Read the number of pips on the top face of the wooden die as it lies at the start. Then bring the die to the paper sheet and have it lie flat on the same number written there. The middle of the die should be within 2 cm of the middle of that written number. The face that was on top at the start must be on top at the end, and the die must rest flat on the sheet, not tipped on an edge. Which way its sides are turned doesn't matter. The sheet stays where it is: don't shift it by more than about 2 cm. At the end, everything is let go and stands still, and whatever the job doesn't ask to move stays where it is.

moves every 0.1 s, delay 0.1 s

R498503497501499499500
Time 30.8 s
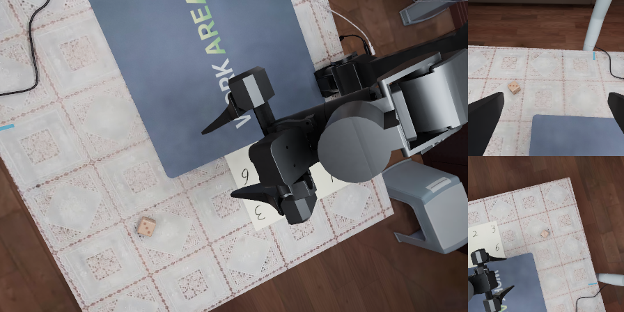C606 R527613235430563467459501591087

R496507494501498498500
R488519481504493496500
R482531469507488493500
R478541461509485491500
R476544459510484490500
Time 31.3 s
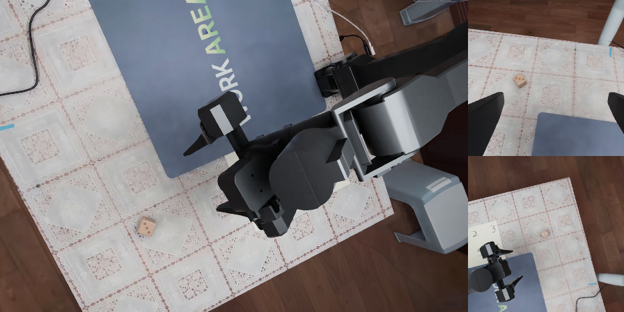C606 R521625224442573464446499584087

R475546459510484490500
R476547460510484490500
R477549462509484490500
R478550463509484490500
R480553466510484490500
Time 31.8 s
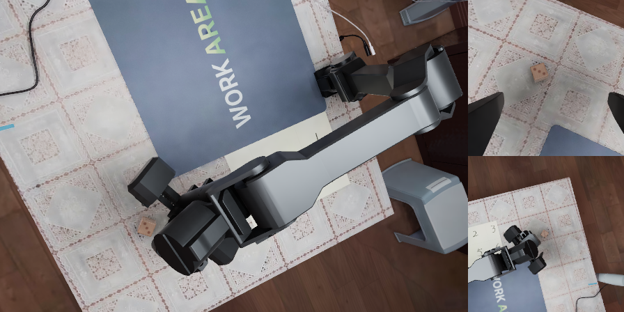C606 R510648207465586464427498568087

R481553469510484490500
R487549477508486491500
R492542484506488493500
R496528492504493496500
R498516497503496498500
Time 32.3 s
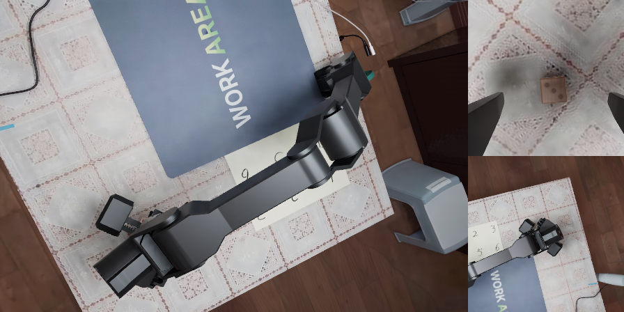C606 R504672195487595470413504549087

R499505499
hold
hold
hold
R499502500500499500500
R499504499
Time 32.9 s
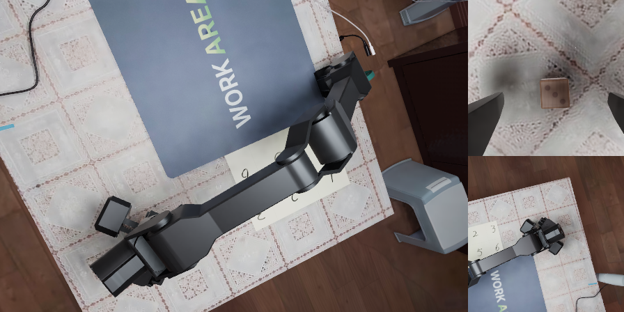C606 R504675195489595472412504547087

R499511499499497500500
R499517499499495500500
R499517499500496500485
R500514499500498500485
R500508500500499500479
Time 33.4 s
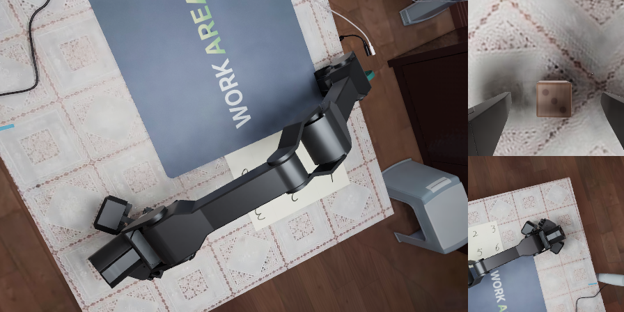C606 R504681195491595470409504542070

R500505500500500500487
R500502500500500500474
R500501500500500499493
R500501500500500500477
R500500500500500500492
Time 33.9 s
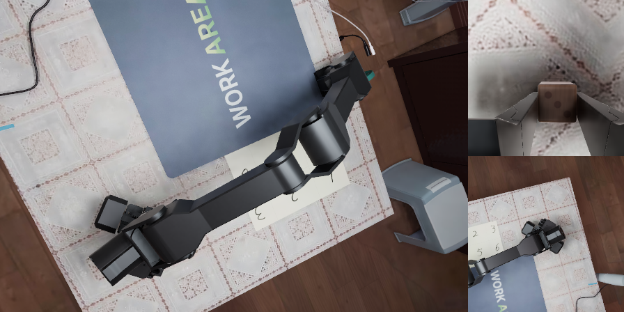C606 R504683195491595470409505541029

R500500500500500500493
R500500499500500500495
R500500500500500500495
R500500501500500500495
R500500500500500500505
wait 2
R500497500
R501494500
R514485501
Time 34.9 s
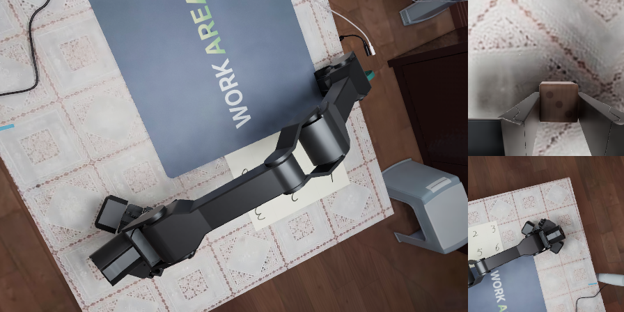C606 R504683195492595470409505541027

R527476501
R543478501
R552483501
R557489501
R557491501
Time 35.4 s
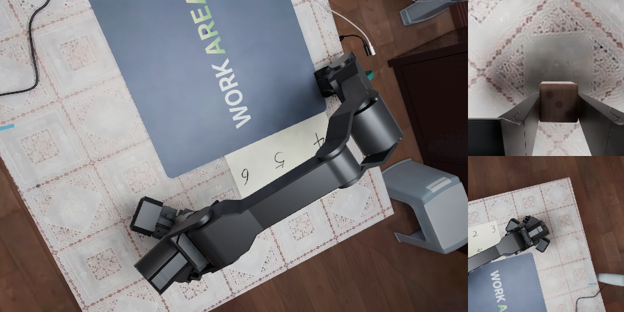C606 R522673195491595471409504541027

R557495502
R557496502
R557499502
R556500502
R548503501
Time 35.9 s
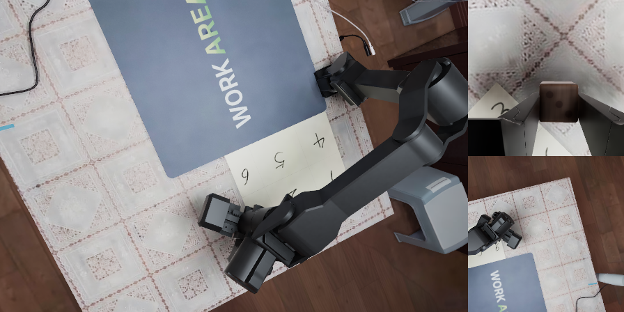C606 R551671196491595471409504541027

R540504501
R524505501
R513505501
R504503501
hold
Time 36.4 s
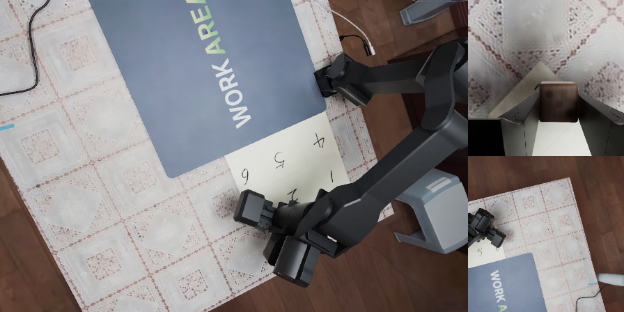C606 R565672196490595471409503541027

hold
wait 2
R501504500
R502507500
R503514501
R503520501
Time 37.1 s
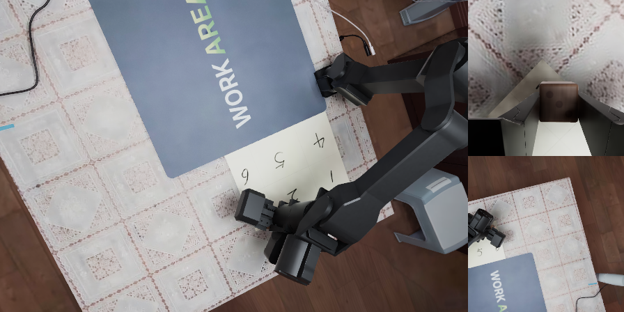C606 R565674196490595471409503541027

R502520500
R501516500
R501510500
R501506501
R500503500
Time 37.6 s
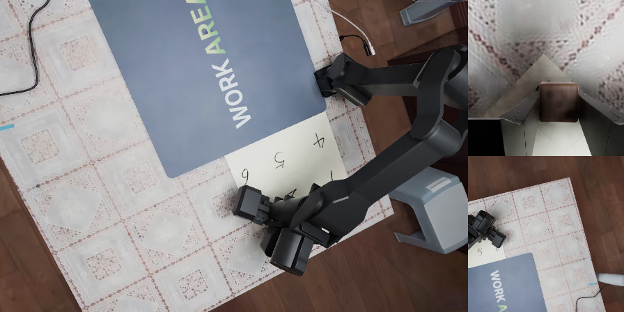C606 R566681197490595471409503541027

hold
hold
hold
hold
R501500500500500501514
R501500500500500501513
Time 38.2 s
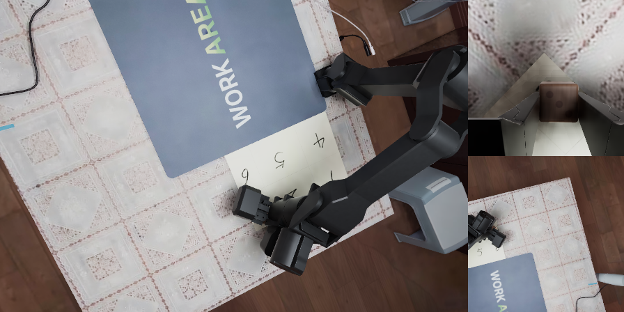C606 R566682197490595471409503541029

R500496500500500500526
R500493500500500500514
R500480500500500500525
R500469499500500500514
R499462499500500500521
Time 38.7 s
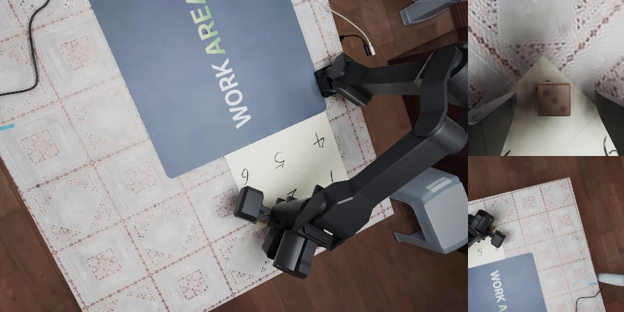C606 R566677197489595471409502541071

R500462500500500500511
R500472500500500501507
R500483500
R500493500
R500497500
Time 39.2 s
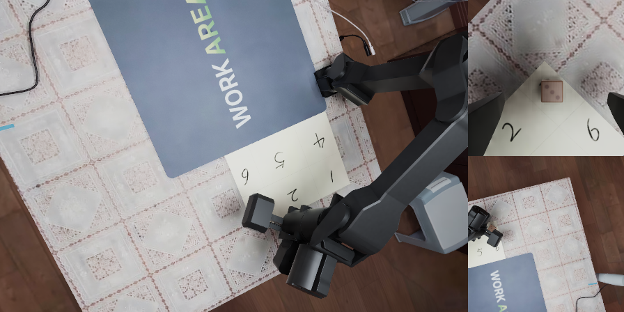C606 R566664196489595472409502541086

hold
hold
hold
hold
hold
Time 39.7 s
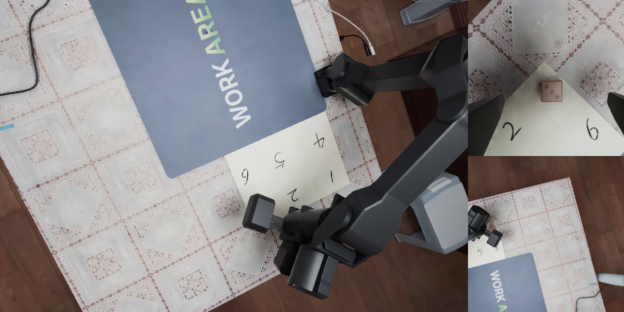C606 R566663196489595472409502541086

hold
hold
hold
hold
hold
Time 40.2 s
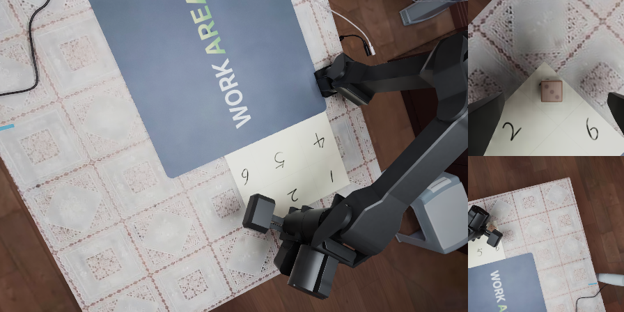C606 R566663196489595472409502541086

hold
hold
hold
hold
hold
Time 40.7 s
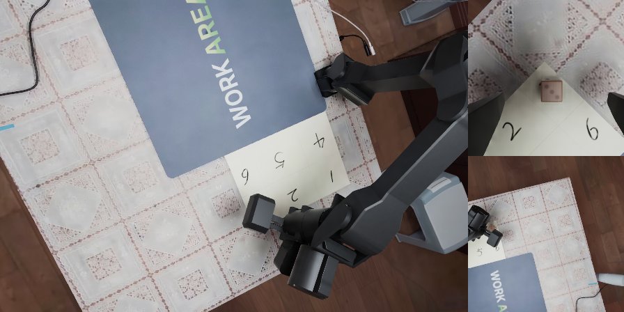C606 R566663196489595472409502541086

done
